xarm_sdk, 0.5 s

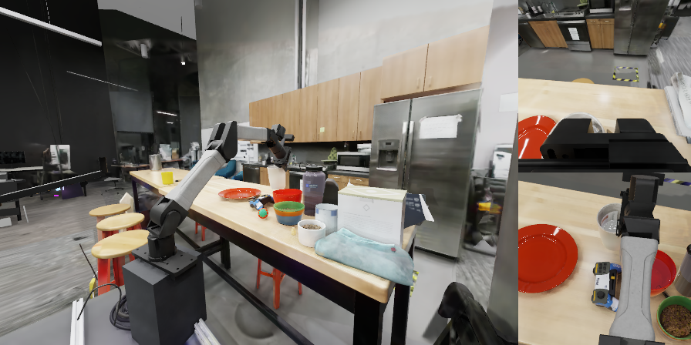R 637 -85 168, 83 -4 -56, -10 -99 -8, 7. Camera -266 -468 292, 85 51 -13, 51 -86 -3
arm.set_servo_cartesian([637.4, -85.3, 168.1, -171.9, -55.6, -12.6])
arm.set_gripper_position(76)

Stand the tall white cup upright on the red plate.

arm.set_servo_cartesian([638.5, -31.0, 166.1, -171.4, -56.4, -7.6])
arm.set_gripper_position(0)
